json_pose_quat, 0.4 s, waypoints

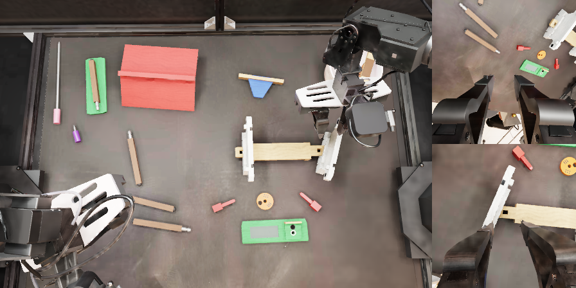R 149 -216 107, -50 -8 -86, -16 99 0, 31. L -1 141 243, 0 -31 -95, 49 -83 27, 23. Camera 4 -1 705, 20 1 -98, -1 -100 -1
{"right": {"position": [0.149, -0.216, 0.107], "rotation": [0.260, 0.075, -0.962, 0.022], "gripper": 0.031}, "left": {"position": [-0.001, 0.141, 0.243], "rotation": [0.150, 0.956, 0.250, -0.041], "gripper": 0.023}}

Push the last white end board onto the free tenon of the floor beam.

{"right": {"position": [0.147, -0.244, 0.108], "rotation": [0.256, -0.140, -0.956, -0.039], "gripper": 0.030}, "left": {"gripper": 0.024}}
